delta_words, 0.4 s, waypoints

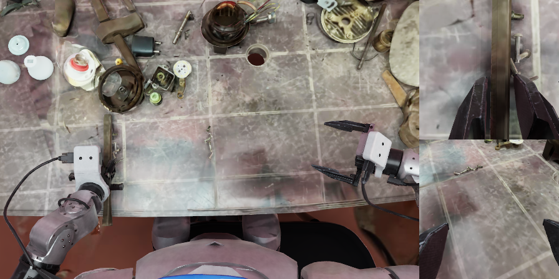R 218 591 61, -85 44 30, 34 1 94, 82. L -240 686 32, -2 82 58, 100 1 3, 20. Camera 701, -1 99 12, 100 1 0

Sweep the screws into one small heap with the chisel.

R right 1 tipright 1 open 1 L right 80 tipnear 1 cw 1 tipright 1 close 20
